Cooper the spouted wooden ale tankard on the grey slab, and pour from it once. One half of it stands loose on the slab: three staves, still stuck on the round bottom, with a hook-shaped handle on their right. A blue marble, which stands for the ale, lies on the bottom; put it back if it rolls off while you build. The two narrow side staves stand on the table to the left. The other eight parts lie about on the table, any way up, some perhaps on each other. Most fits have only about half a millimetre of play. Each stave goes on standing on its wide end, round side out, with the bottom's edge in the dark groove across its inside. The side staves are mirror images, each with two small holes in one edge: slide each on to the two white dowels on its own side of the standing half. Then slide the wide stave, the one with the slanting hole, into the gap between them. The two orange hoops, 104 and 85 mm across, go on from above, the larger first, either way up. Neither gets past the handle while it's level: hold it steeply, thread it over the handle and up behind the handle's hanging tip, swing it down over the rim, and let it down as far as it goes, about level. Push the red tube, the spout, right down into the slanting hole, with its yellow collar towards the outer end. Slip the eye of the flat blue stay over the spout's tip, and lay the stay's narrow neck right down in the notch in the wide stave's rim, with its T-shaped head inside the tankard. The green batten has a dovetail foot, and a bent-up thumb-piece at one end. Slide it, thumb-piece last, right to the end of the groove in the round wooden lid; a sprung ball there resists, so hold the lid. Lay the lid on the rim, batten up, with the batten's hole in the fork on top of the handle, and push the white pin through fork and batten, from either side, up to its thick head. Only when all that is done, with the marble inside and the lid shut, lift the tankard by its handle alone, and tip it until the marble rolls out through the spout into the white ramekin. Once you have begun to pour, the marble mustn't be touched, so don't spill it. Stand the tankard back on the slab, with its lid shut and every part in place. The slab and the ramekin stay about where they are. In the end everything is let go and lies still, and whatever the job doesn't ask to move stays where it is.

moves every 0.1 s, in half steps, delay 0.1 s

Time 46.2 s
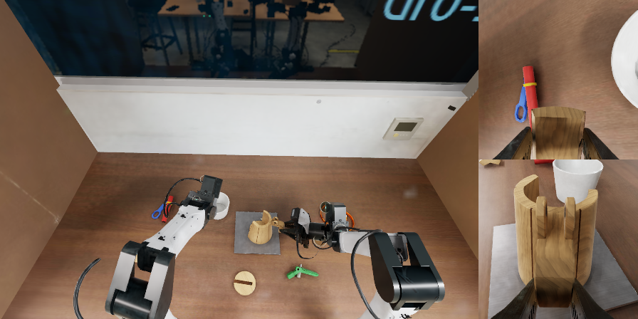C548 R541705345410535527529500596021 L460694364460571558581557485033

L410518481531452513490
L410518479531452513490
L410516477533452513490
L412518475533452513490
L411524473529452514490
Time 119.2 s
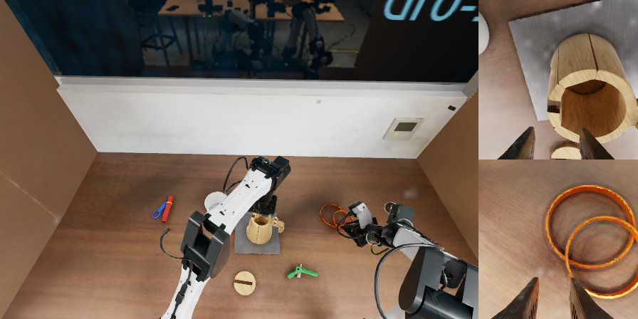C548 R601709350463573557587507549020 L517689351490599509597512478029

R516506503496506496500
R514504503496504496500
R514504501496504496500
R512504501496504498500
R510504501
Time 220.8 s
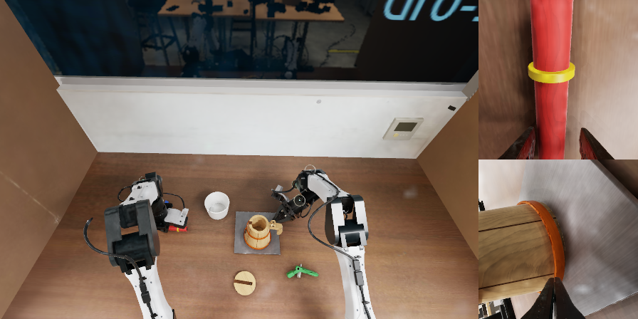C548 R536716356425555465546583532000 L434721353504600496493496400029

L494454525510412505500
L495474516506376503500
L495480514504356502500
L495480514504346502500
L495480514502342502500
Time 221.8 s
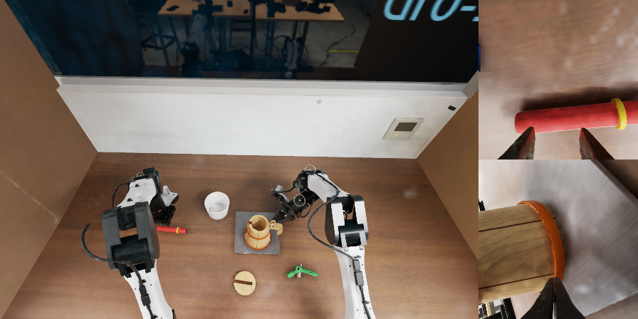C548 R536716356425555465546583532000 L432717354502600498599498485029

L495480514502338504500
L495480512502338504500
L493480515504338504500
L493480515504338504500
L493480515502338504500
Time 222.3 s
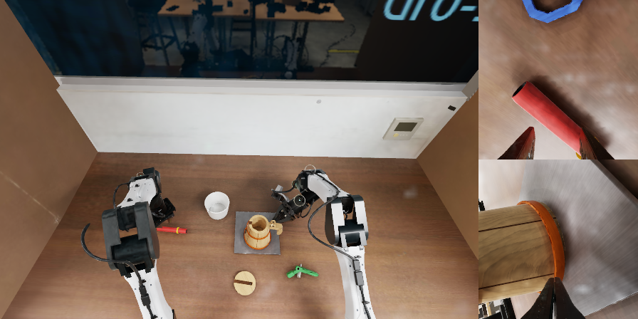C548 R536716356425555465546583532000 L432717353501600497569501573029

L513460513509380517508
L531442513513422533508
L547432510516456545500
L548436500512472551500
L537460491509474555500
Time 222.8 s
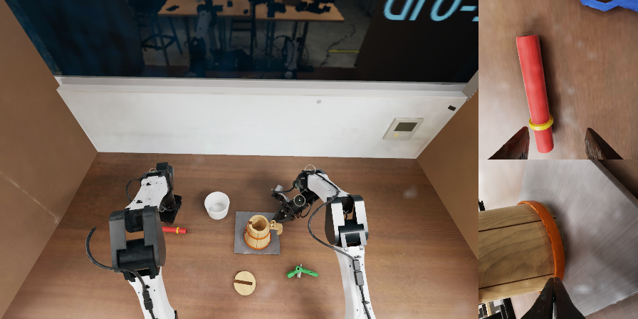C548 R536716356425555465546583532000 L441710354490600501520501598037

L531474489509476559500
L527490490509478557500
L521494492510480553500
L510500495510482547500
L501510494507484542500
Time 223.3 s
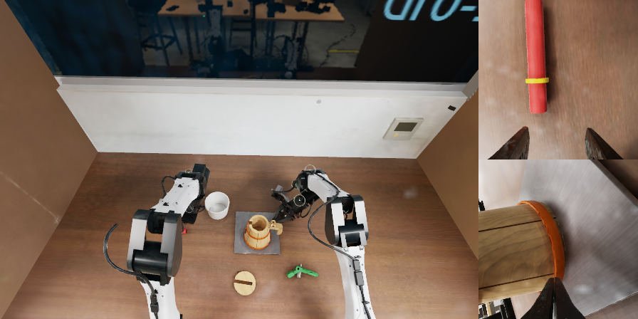C548 R536716356425555465546583532000 L454706353463593504514501599037

L498518494505486536500
L497520492503488532500
L498518494502492528500
L498516496502492526500
L500514496502494524500
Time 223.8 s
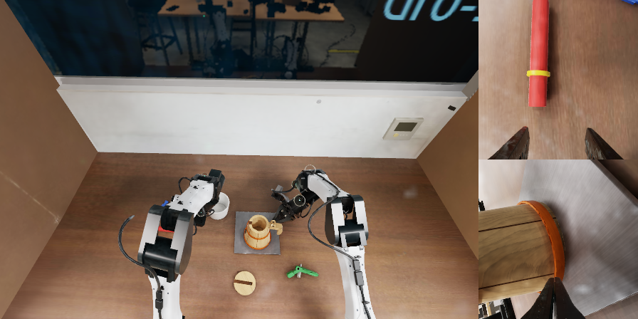C548 R536716356425555465546583532000 L457709353450587504509500600037

L500514498502494524500
L500510500504496520500
L496506502503496518500
L492500505503498514500
L490502505503498514500
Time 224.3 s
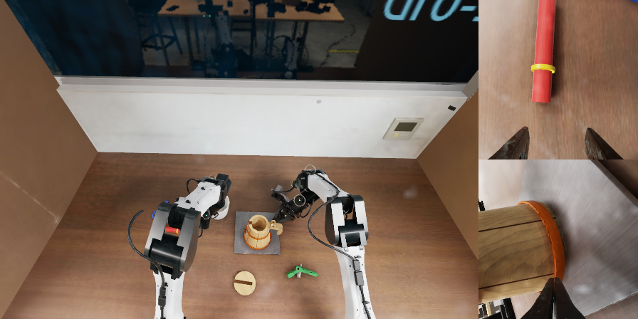C548 R536716356425555465546583532000 L459711352445583503506501600037

L493500507503500512500
L492502505503500512500
L494500504501500510500
L496500504501500506500
L498498504
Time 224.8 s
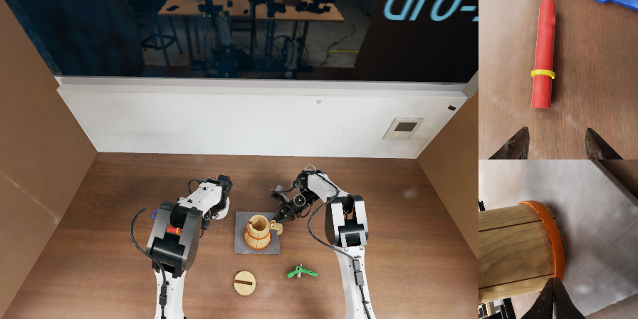C548 R536716356425555465546583532000 L458711352441580503506501600037

L501496506
L502496506
L502496504
hold
hold
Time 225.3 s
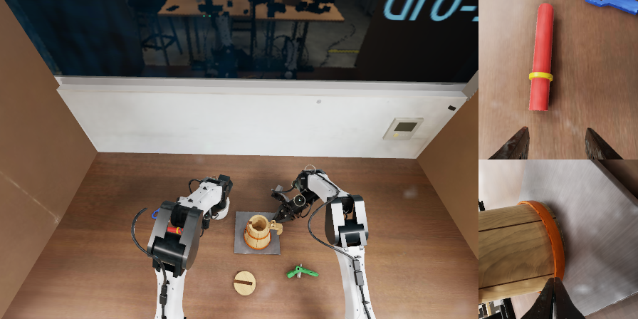C548 R536716356425555465546583532000 L457711352440580504506500600037

hold
L499506486500502498500
L494512472500504498500
L483524467500506498500
L476522472500506498500
L477512484
L477506488
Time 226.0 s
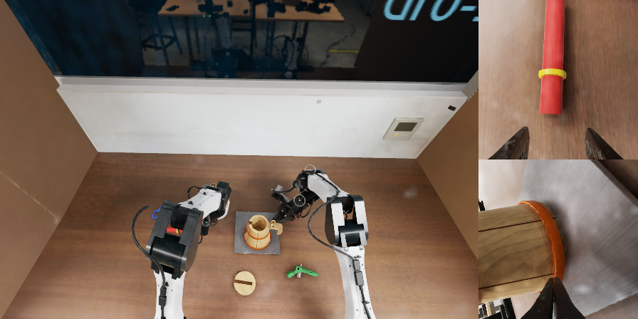C548 R536716356425555465546583532000 L456717349440580505508500600037

L475504492
L475506494
L475508494
L475510492
L479506490
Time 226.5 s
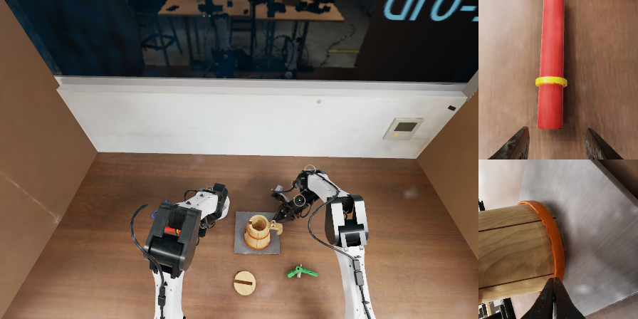C548 R536716356425555465546583532000 L454720349441580506509499600037

L479508490
L481510490
L479512490
L479514488
L479518488
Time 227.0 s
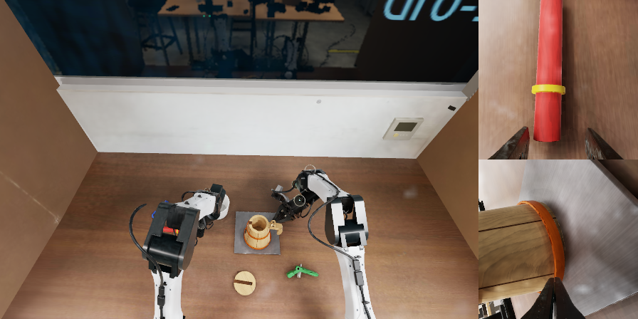C548 R536716356425555465546583532000 L452721350441581507509498600037

L479520486494502502500
L481518484494502502500
L483514483492502503500
L485512483492502503500
L485512485494500502500
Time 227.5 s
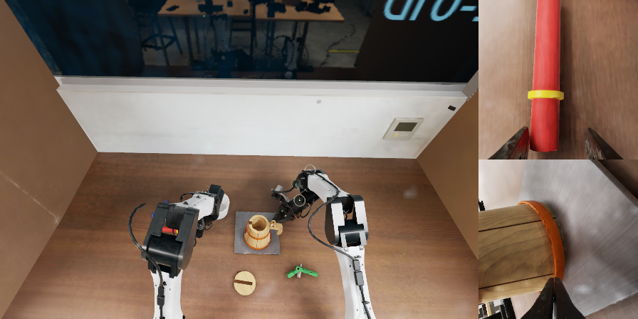C548 R536716356425555465546583532000 L452722350441581508509497600037

L485512485494500502500
L485512483494500502500
L489510487
L493506493
hold
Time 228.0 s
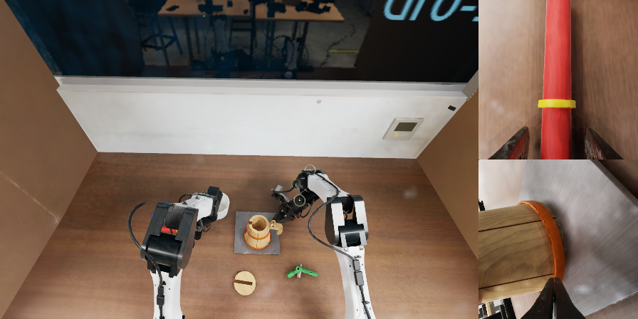C548 R536716356425555465546583532000 L450723349441580506509499600037

hold
hold
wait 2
L496502502
L494502502
L494502501
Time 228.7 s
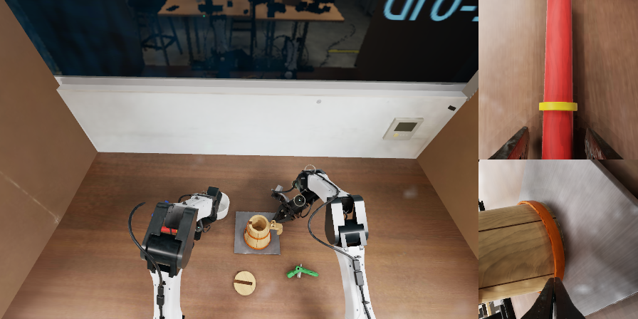C548 R536716356425555465546583532000 L449724348440580506509500600037

hold
hold
hold
hold
L500500500501500506500
L500500500501500512500
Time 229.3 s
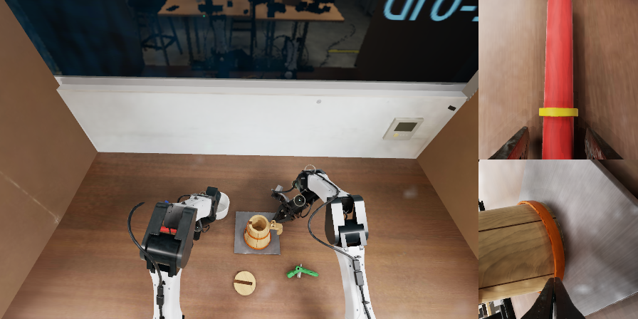C548 R536716356425555465546583532000 L449724348440580506509500600037

L500500500501500516500
L502500502503498518500
L506500503503498518500
L506500503503496518500
L506500503505496516500
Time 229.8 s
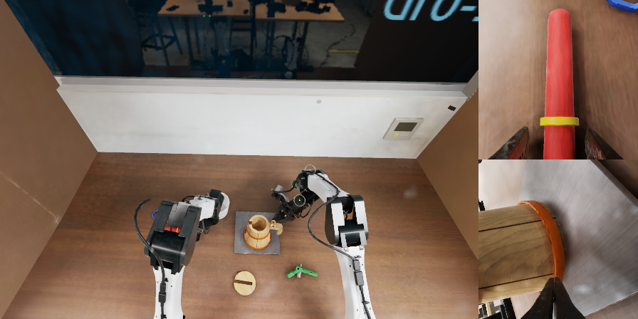C548 R536716356425555465546583532000 L447724348431572506510501599037

L508500503505496516500
L508500503505496510500
L510502505504498504500
L510502505
L512502505
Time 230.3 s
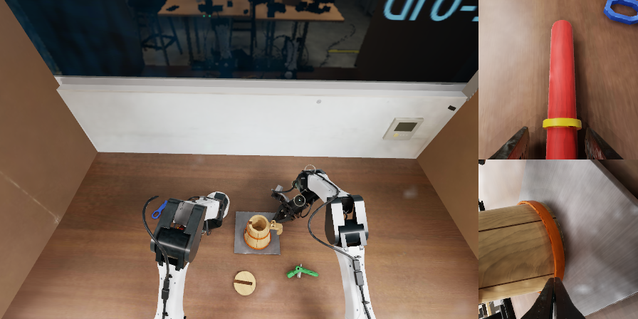C548 R536716356425555465546583532000 L447724348425565506509501600037

L512502505
L512502505
L510502505
L510502505
L508502503
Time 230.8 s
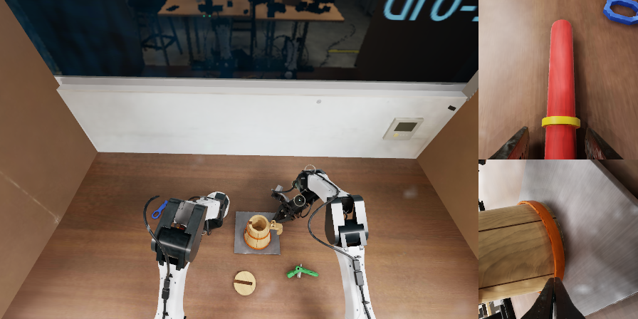C548 R536716356425555465546583532000 L447724348424565506509500600037

L506502501
L504502500
hold
hold
L504500500500500498463
L502500500500500498463
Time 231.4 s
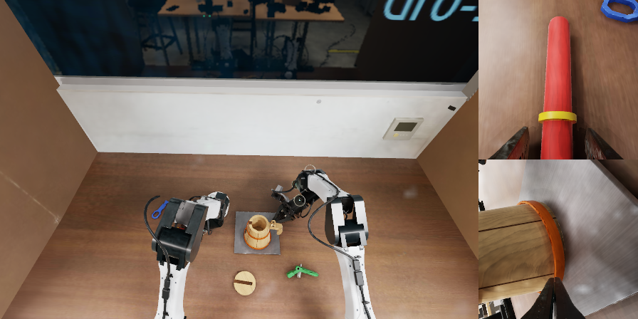C548 R536716356425555465546583532000 L448724349425566507509500600027

L500500498500500498483
L500500498500500498483
L500500498500498498483
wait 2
L502472498496504498490
L502444498492508499490
L508430505488516497490
L514418523490526495490
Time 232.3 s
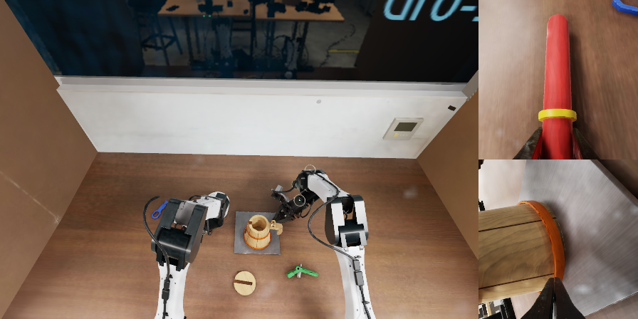C548 R536716356425555465546583532000 L448722346426568502509507599018

L516416529486534495490
L516418525478542496490
L518420523474546498490
L518420523472548498490
L518422523474550498490
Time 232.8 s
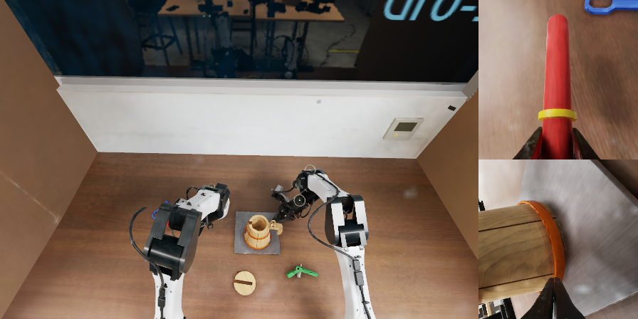C548 R536716356425555465546583532000 L452711347432573504529522593018

L518424523476550496490
L516424521476550498490
L518424519478550498490
L518426519478552498490
L518426519478552498490
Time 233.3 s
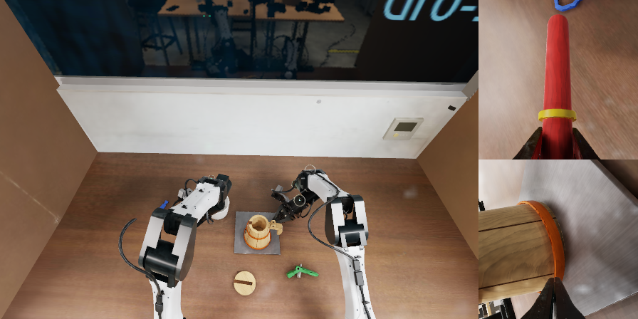C548 R536716356425555465546583532000 L455702349437578506552536578018

L518426519478554498490
L517428517480554498490
L517430515482554498490
L517430515482554500490
L517432515482556500490
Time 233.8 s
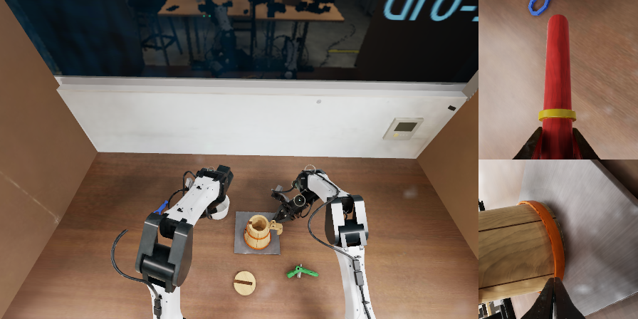C548 R536716356425555465546583532000 L460693350445583509576545547018

L517434515484556499490
L517436513484556499490
L517438511486556499490
L517440511486558499490
L517442509486558499490
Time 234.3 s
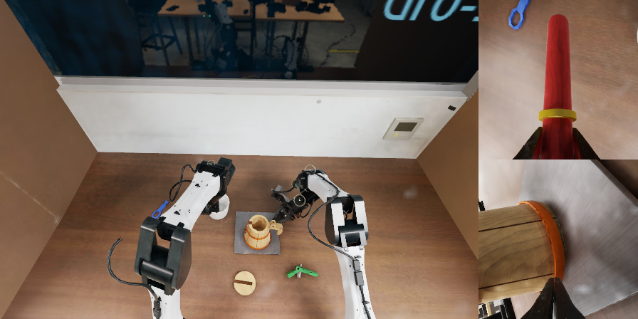C548 R536716356425555465546583532000 L464687351452587511588546513018

L517444509488558499490
L517446509488558499490
L517450507490558499490
L517452507490558499490
L518454504492560499490
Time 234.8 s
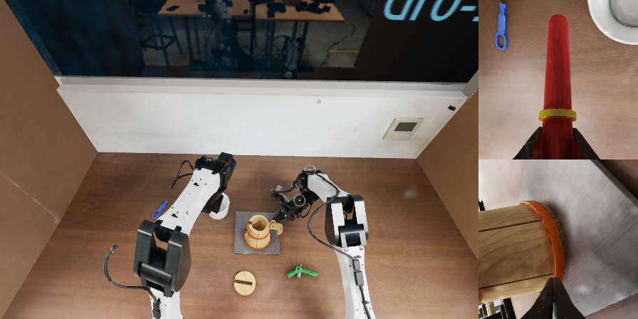C548 R536716356425555465546583532000 L468683352460591513588542478018

L519454506492560499490
L518456504494560499490
L518460504494560499490
L518462502496560500490
L518464504496560500490
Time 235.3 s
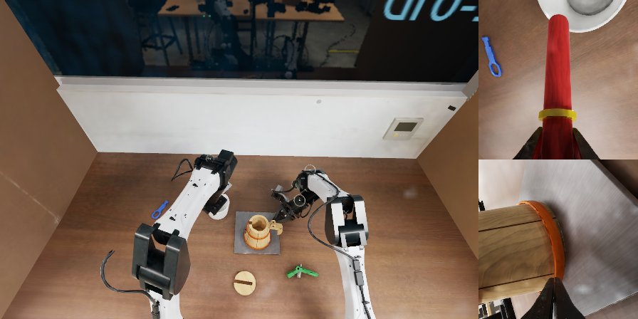C548 R536716356425555465546583532000 L473681352469594515576534445018

L518466502498560500490
L518470504498560500490
L518474502500562500490
L518480500500562500490
L516484495498562500490
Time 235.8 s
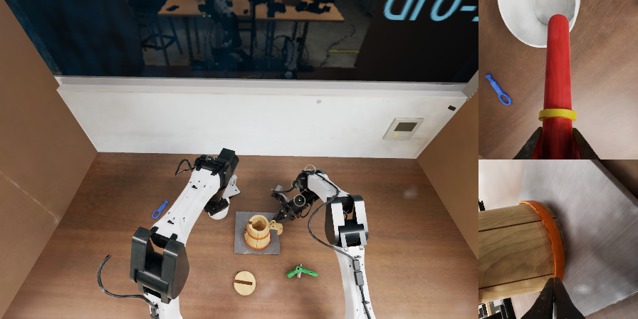C548 R536716356425555465546583532000 L477680352477596518553528420018

L515488493496560502490
L517492493496560502490
L517494493498560502490
L517494491500562502490
L515492491500562502490
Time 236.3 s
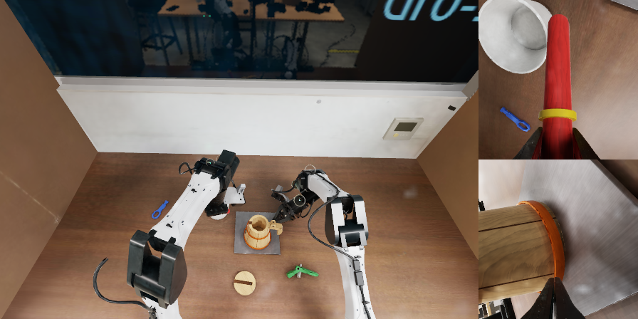C548 R536716356425555465546583532000 L482681352485597520522523405018

L517492491502562502490
L517496491502562502490
L517498489502560502490
L517498491502556502490
L519502490504552502490
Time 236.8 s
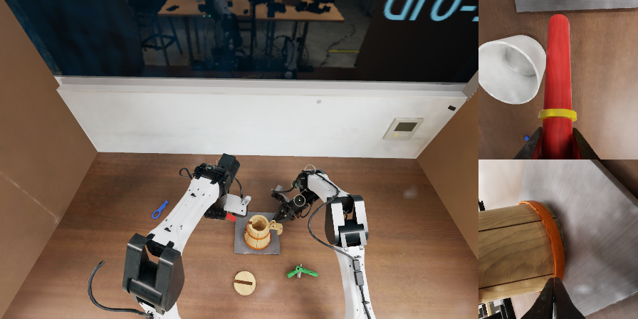C548 R536716356425555465546583532000 L486684350494598521489520403018

L521506492504546502490
L515502491504534502490
L512500495506522501490
L508500497506514501490
L508500497506510501490
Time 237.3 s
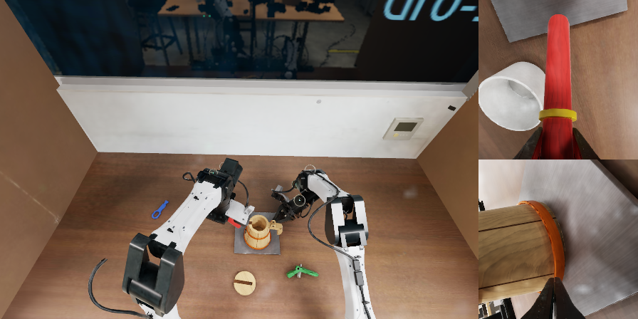C548 R536716356425555465546583532000 L490687349499598520468519407018

L508500497506506501490
L508502497506506501490
L506504498506504501490
L502502498506502501490
hold
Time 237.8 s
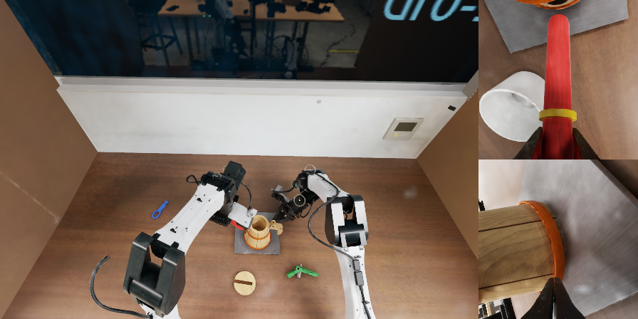C548 R536716356425555465546583532000 L493690349500598521465520408018

L498492500
L496490500506502501490
L496490500506502501490
L496490500
L496490502
